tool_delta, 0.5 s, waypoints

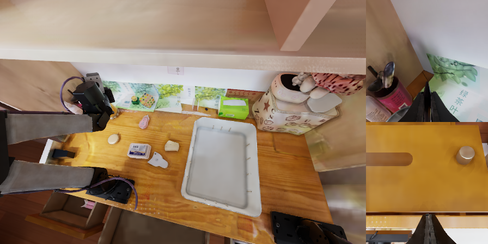R 150 579 -343, 13 70 70, -98 0 19, 0. L -435 383 403, -57 19 80, 81 30 50, 6. Camera 744, -8 87 48, 100 9 0

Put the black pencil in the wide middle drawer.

R500500500 L640472413509535501494
